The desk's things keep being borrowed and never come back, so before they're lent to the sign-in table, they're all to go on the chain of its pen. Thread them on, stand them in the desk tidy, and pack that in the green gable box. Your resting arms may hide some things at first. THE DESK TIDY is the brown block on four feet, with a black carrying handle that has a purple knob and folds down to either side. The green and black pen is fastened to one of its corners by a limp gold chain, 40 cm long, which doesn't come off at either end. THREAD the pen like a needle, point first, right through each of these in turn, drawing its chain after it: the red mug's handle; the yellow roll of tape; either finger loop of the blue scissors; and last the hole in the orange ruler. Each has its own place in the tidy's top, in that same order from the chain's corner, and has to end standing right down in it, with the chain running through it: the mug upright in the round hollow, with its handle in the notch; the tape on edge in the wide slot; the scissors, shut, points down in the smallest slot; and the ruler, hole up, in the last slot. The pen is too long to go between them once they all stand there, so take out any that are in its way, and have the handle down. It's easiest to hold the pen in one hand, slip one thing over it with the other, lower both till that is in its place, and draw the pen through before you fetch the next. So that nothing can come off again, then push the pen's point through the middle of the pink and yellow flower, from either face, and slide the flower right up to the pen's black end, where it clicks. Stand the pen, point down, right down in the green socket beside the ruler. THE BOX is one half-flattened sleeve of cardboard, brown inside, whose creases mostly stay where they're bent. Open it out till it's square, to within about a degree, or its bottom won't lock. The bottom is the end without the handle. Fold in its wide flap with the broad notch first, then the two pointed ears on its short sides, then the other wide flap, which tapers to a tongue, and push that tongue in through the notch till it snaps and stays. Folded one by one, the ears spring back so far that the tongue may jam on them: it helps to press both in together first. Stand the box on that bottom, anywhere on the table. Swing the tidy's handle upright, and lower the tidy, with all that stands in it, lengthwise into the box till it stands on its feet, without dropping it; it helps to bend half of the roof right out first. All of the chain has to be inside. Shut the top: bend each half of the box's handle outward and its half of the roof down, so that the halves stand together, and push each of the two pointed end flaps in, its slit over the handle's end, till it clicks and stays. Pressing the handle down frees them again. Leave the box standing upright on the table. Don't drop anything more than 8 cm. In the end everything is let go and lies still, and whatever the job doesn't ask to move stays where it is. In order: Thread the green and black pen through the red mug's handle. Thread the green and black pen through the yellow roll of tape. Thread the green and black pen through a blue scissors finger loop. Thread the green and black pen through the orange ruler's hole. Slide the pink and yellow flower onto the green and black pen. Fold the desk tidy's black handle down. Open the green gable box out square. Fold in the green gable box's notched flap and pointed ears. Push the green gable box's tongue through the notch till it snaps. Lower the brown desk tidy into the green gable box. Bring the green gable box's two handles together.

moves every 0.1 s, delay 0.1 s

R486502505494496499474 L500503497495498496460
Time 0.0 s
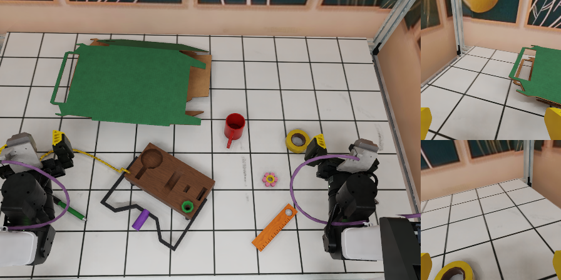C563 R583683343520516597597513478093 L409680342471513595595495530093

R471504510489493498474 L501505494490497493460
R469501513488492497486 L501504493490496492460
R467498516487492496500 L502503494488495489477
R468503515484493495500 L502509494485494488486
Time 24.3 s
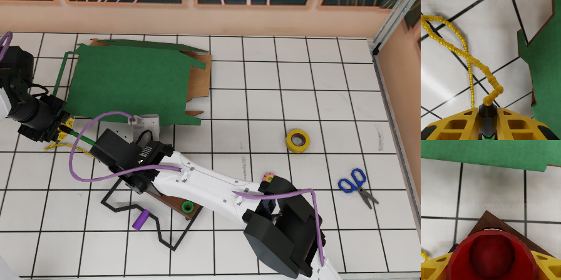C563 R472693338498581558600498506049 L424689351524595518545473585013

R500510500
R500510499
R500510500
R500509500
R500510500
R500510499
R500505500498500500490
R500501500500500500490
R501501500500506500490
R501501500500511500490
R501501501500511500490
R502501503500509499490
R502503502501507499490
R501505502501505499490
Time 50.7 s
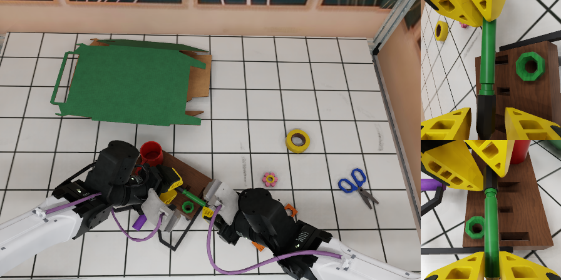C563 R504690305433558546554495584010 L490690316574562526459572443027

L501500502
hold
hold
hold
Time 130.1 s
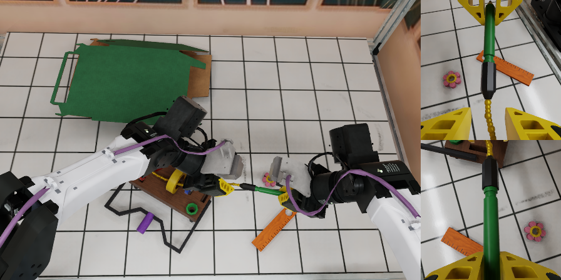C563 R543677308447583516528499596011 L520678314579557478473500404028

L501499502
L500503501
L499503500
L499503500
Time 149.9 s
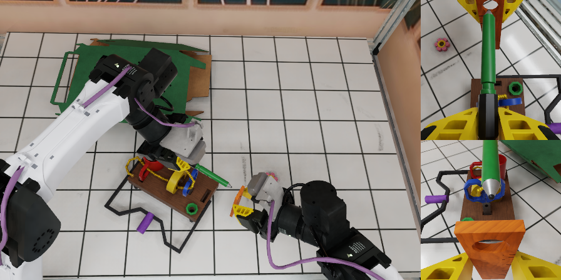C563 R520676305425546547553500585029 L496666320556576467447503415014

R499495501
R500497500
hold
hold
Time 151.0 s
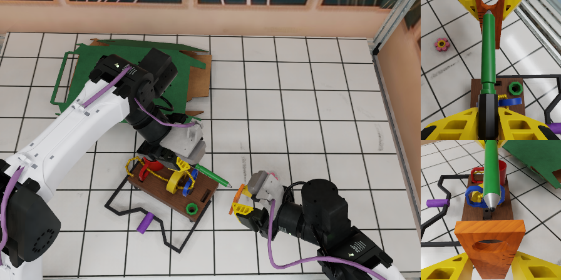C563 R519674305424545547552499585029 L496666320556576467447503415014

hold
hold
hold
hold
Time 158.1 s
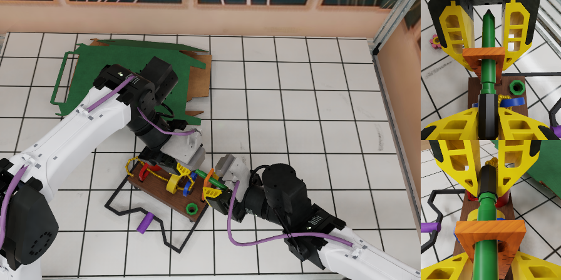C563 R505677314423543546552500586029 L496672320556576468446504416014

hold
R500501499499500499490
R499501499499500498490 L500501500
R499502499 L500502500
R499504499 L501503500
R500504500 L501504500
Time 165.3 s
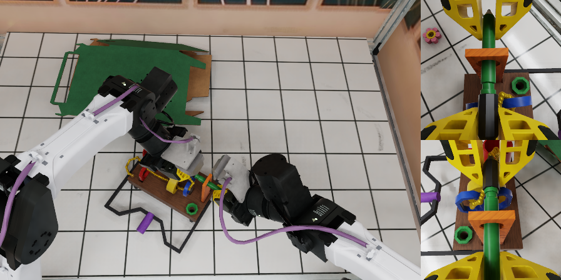C563 R509678311435565540552500585011 L496679320557575467446504416014

R500501501501501502490
L500500500500500500514
L500500500500500500509
L500500500500500500507
hold
R501503499
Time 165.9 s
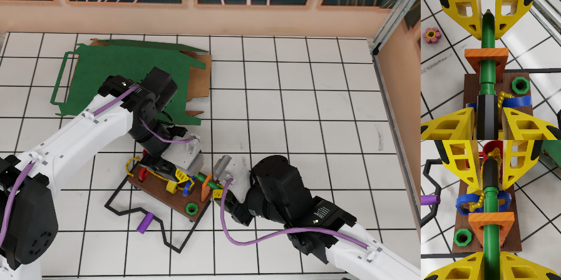C563 R509678311434563541552499585011 L496679320557575467446504416023

R501503499
R500502499
L494494504
L488489507
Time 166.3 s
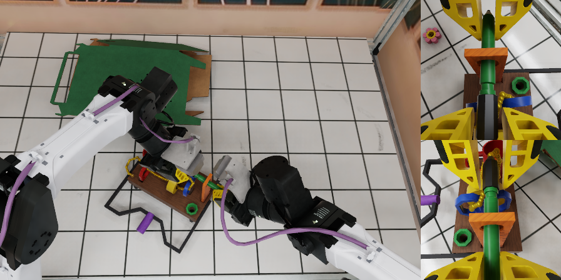C563 R509678311434563541553499585010 L496679320557575467447504416023

R502501499497500496490 L483483510
R504500498495499492490 L482478511
R506500496495499492490 L488483505
R507499496496498492490 L493491499499503500500
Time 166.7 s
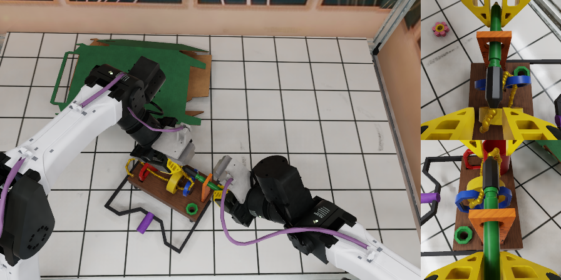C563 R510679311435564541553500585010 L492675324558576469449505414022

R509501495497498494490 L497497495498503501500
R510501494498498495490 L500497496
R510498494499498496490 L501497498
R511497494500498497490 L501496499
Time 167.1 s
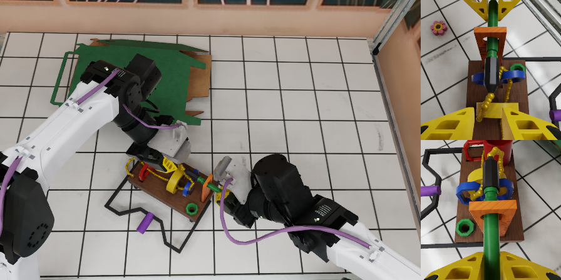C563 R511679309437568538553501585010 L490674324557576468448503414022

R512498493500498497490 L501497499
R512501492499497497490 L501498499
R512504490498497496490 L500499499
R512507489497497496490
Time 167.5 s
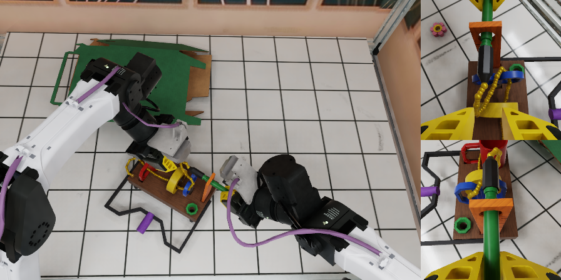C563 R514676309438567541554499584010 L490673324557575467447503415022

R512508487497496496490
R512508487497496496490
R515508484497496497490
R518508482497496497490
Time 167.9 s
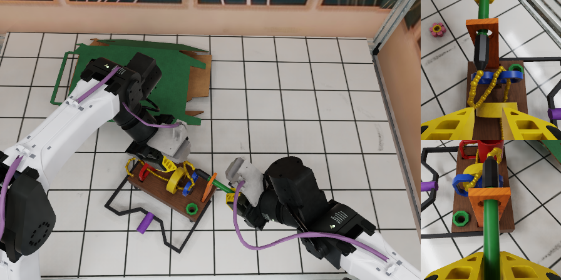C563 R516676308438567541554499584010 L490673323557575467447503415022

R521508480497496497490
R522507481497496497490
R519506482497496497490
R512505485497496497490
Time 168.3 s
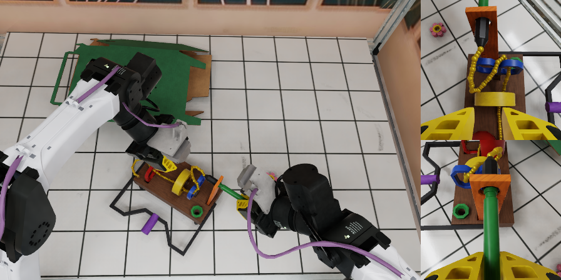C563 R522677305439567542555498583010 L490673323557575467447503415022

R508505486497495498490
R508505487497495498490
R509505487497495498490
R509505486497495498490
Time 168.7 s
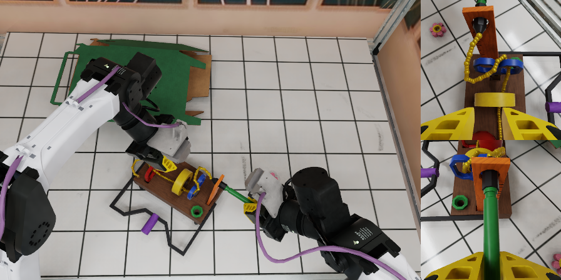C563 R525677303439568542555498583010 L490673323557575467447503415022

R508505486497495498490
R508505486497495498490
R505505487497495499490
R503505489497495499490
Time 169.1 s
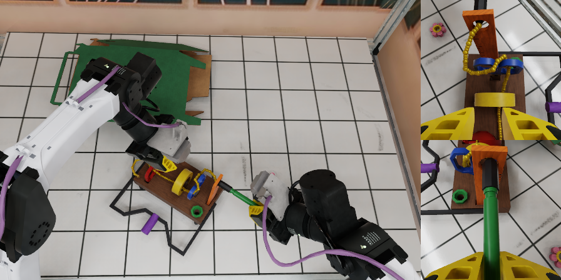C563 R527677302440568542555498583011 L490673323557575467447503415022

R502507490496495498490
R501507490496495498490
R501507490496496498490
R501506491496496498490
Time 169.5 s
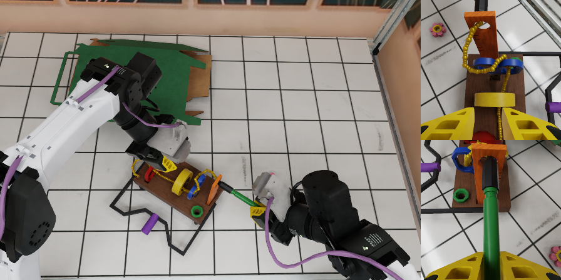C563 R528677301439568541554498584011 L490673323557575467447503415022

R501505492497497498490
R501504495498498499490
R501502497
hold
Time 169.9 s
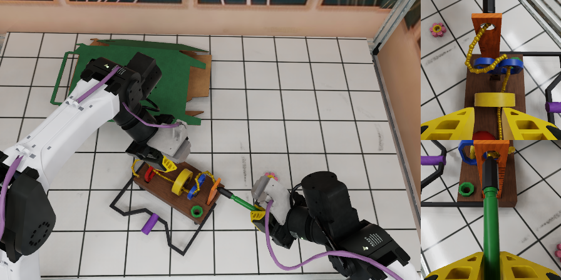C563 R528678299439569538552499586011 L490673323557575467447503415022

hold
hold
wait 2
R502491502500499500490 L514493498499496499506
R504483503 L527486497499491498506
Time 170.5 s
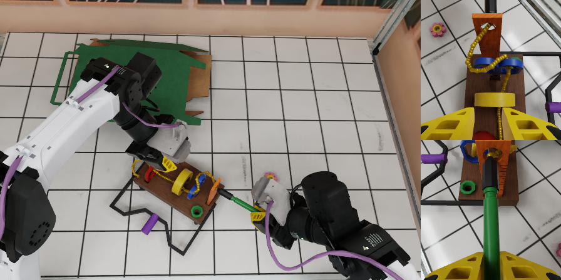C563 R528678299439570537551500586011 L490673324557575467447503415023

R505474504501497500490 L538479496499487497500
R501474504502497501490 L533480496500489496500
R502474504502495501490 L535478497500487495500
R503471506502494502490 L537476498501484495500
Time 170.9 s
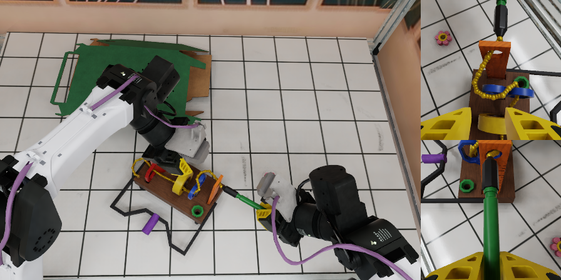C563 R531675299439571535551501586011 L499673322559575469454500411028

R505466509503493502490 L543474497501482494500
R502470508504494502490 L535477494501486495500
R503474506503491502490 L535481496501485495500
R507477505502490501490 L536484500501482495500
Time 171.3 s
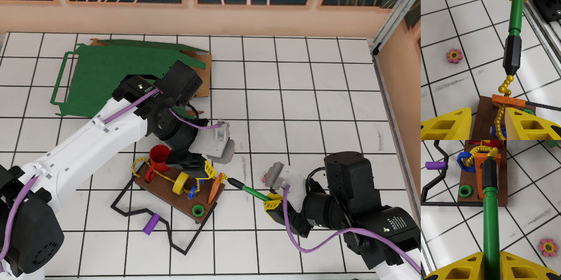C563 R533669302438571534548500588010 L511669319564572474465498406028

R511474508502489501490 L541485500502480496500
R506479504502490502490 L534484500503484496500
R506480503502487502490 L535486500504484495500
R507481504502485503490 L539490501504483493500
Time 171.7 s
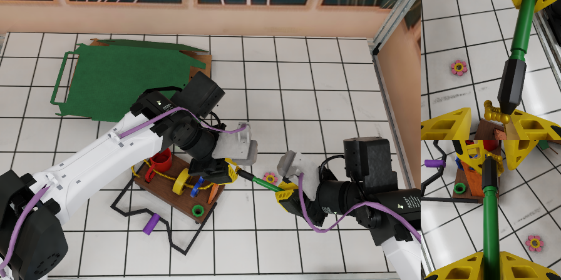C563 R538665305438572532546500589011 L520670318566572480477495403028

R509480505501483504490 L546493502505481493500
R516485507501481504490 L536489504506485493500
R521489508501478503490 L522488508505488494500
R523498509501477503490 L508492512504491495500
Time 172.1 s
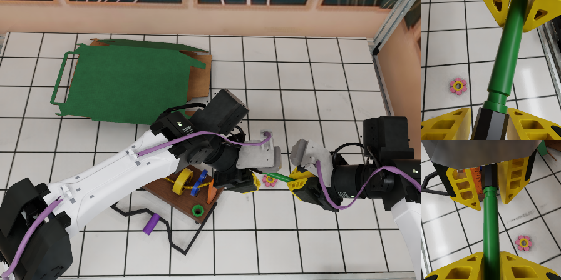C563 R545661310434571524534500594011 L532670315570570488489495401028

R523504509502477503490 L503494510504493497500
R518511504502480503490 L501495507504495498500
R513512502502484503490 L501494507504496498500
R508511499501487503490 L501493505504497498500
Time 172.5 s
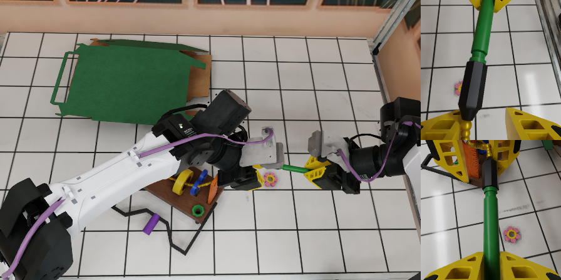C563 R554665315430571512517500599011 L533671316571570492494495400028

R504505498500491503490 L501491504504498497500
R501505497498493503490 L501490502504499497500
R500505496497495502490 L501489501503500498500
R500506496496497502490 L501490500
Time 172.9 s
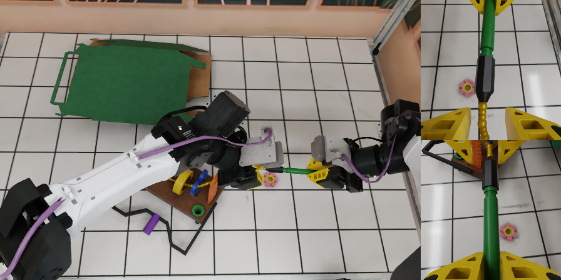C563 R556669317429570509508496600011 L533671317572569495496497400028

R500507496495498502490 L501494499
R500508496495498502490 L501496499
R500511496494498502490 L501497499
R501512496494499502490 L501497499
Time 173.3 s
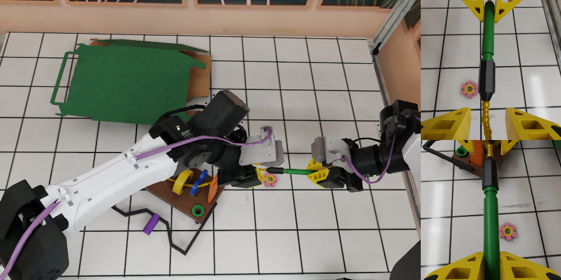C563 R557671317429570507505495600011 L533670318573569496496498400028

R500512496494499502490 L501497499
R500510495495499502490 L501497499
R499507495495499502490 L501497499
R499505495495500501490 L501497500
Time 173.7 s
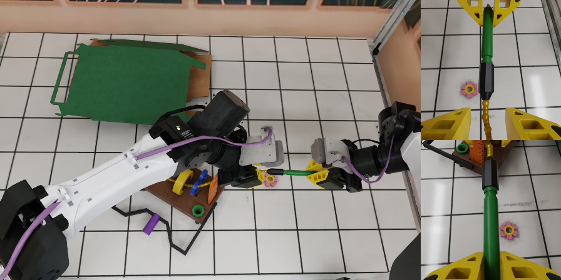C563 R557673317428569506504495600011 L533669318573569496496498400028

R499505495495500501490
R498505495494500501490
R498505495494500502490 L499502499
R498504495495500501490 L499503499
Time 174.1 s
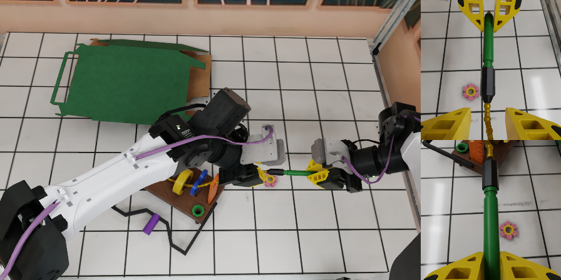C563 R557673317428569506504495600011 L534668318573568496496499400028

R498503495495500501490 L499503499
R499500496497500501490 L499502499
R499500496 L499502499
R499499496
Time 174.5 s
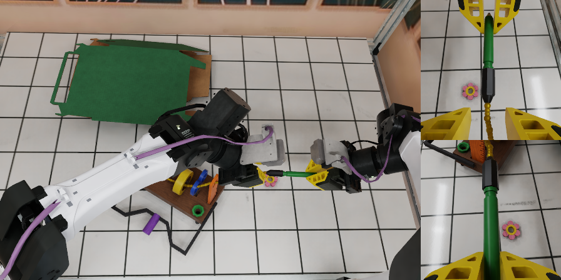C563 R557674317428569505504497600011 L533668318573568496496499400028

R499499496
R499499497
R499499498
hold
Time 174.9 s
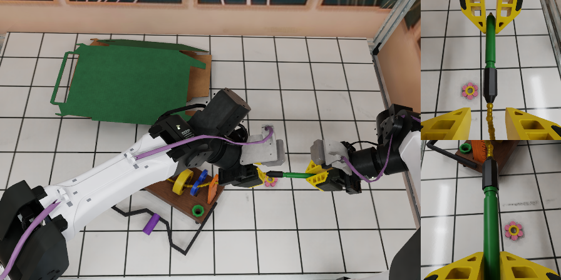C563 R557674316427569504504499600011 L533668318573568496496499400028

hold
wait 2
L506506499499500499500
L511510498499500498500
L511510498
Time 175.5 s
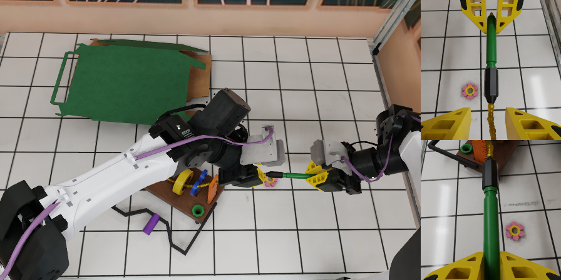C563 R557674316427569503504500600011 L533668318573568496496499400028

L513514499
L512518501
L512521502498498500500
L510523503497498500500
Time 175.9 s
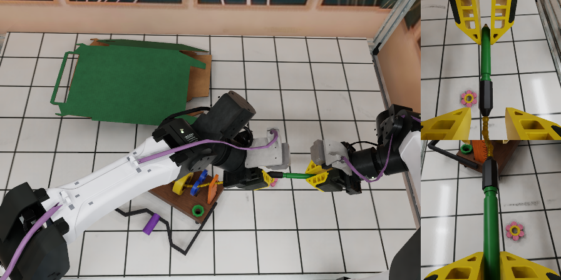C563 R557674316427569503504500600011 L536667316575566496494501400028

L510526504496498501500
L510529505496497502500
L511532504496497503500
L512532503496497503500
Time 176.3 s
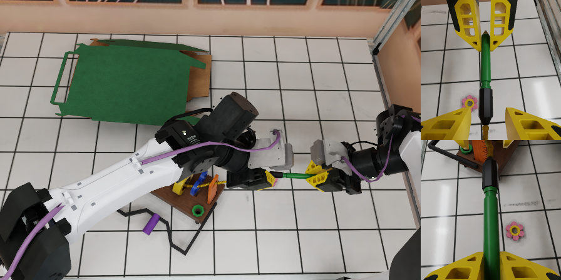C563 R557674316427569503504500600011 L538667316576565496493502400028

L509529504496497502500
L507525506496497502500
L505524507497497502500
L504524506497497503500
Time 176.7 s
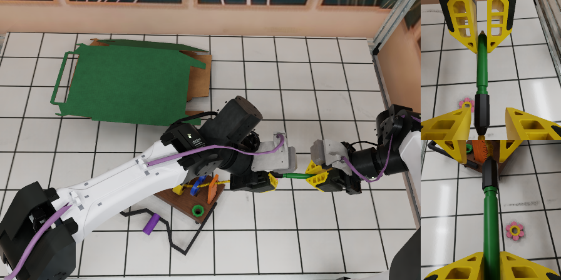C563 R557674316427569503504500600011 L540669315576565496493502400028

L504524506497497503500
L504524506496497503500
L503522505497497502500
L502513504498498501500
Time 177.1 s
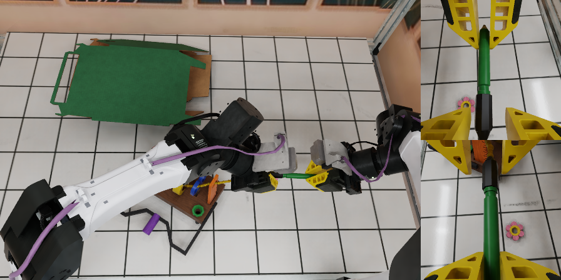C563 R557674316427569503504500600011 L540671316575566495494500400028

L500504502
hold
hold
hold
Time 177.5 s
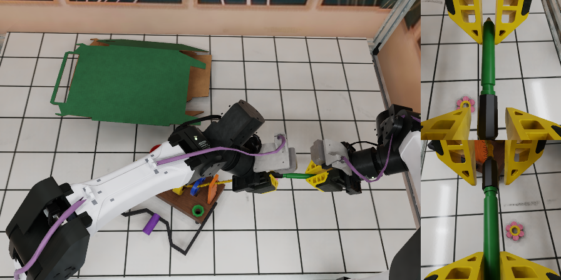C563 R557674316427569503504500600011 L541675316575566496495499400028

hold
hold
hold
hold
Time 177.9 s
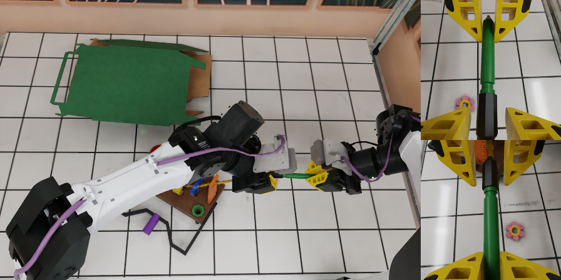C563 R557674316427569503504500600011 L541675316575566496495498400028

hold
L500499500500500500472
L500499500500500500472
L500499499500500500487
L500499500500500500487
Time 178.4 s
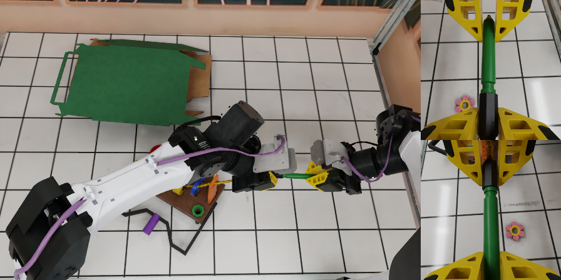C563 R557674316427569503504500600011 L541675316575566496496499400014

L500499500500500500487
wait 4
R500500501500500500518
R500500501500500500518
R500500500500500500514
hold
hold
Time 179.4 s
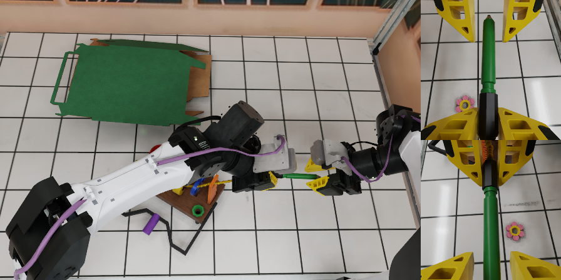C563 R557674316427569503504500600027 L541675316575566496496499400014

hold
R511491500499501499500
R521481500498503499500
R518485502493508496500 L492492495500501500490
R509495503489512493500 L484484491501502499490
R500507500483515491500 L477478486502503499490
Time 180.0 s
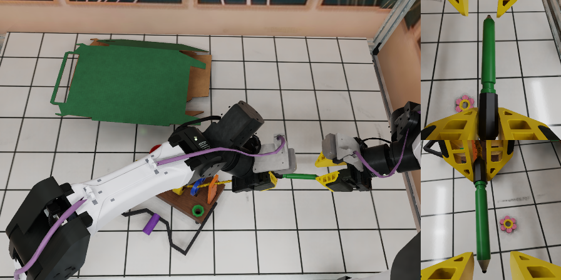C563 R561670317428569507510500599027 L540676316574567495496498400014

R497511501481518489500 L473470482504505497490
R497512504483520488500 L471463483506507495490
R499513506484522487500 L470464484507508494490
R500513508485523486500 L470470483507510494490
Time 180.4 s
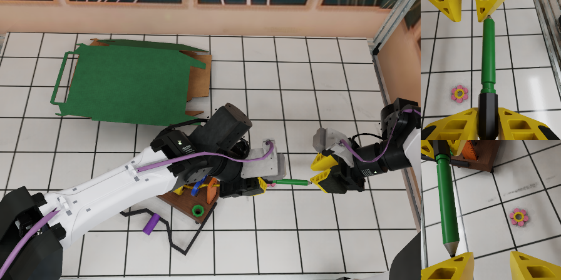C563 R559672317432573504523516596027 L534671312574567495494499400014

R500514510485523486500 L469475481507511494490
R500514511485523485500 L470477479507512494490
R501513511486524485500 L469477478508513493490
R502514511486524485500 L469476478509514492490
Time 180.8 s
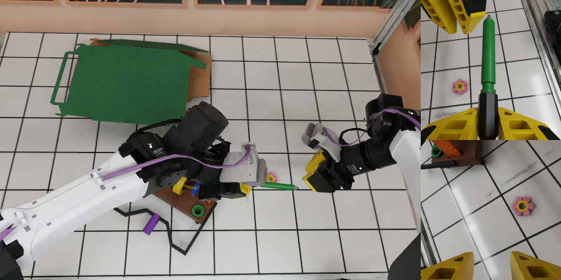C563 R556676318441581502545531584027 L524664308577564494487506401014

R502514512486524485500 L468477477509515492490
R502514512486524485500 L468480477510517492490
R501515513486524486500 L468482476511518491490
R502516515486524486500 L468487475512519491490
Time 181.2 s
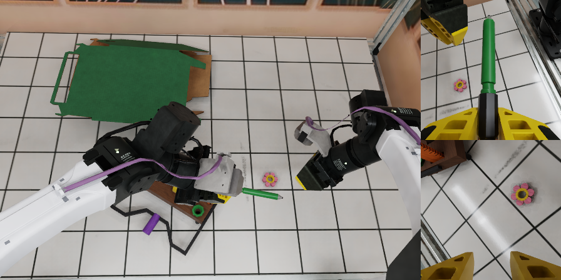C563 R554679318450586498564539566027 L515659304580560491478516404014

R502515518487523485500 L468489475513521490490
R501513519488523485500 L473496478514523489490
R501510521489523485500 L478501480515524487490
R501510521490523485500 L491508485513521488490
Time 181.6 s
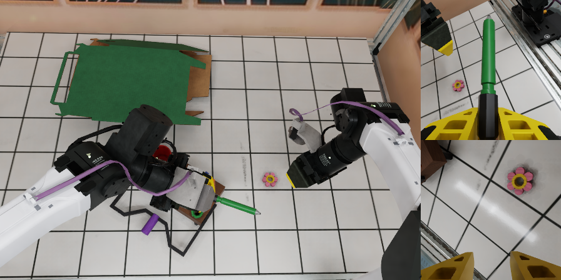C563 R552684318458590490579542544027 L506659300581556485465528411014

R501510520489523485500 L503515491510517490490
R500511518488523485500 L508508495508512491490
R500511516488523485500 L507504497505509493490
R500510513487522484500 L504502496502506495490
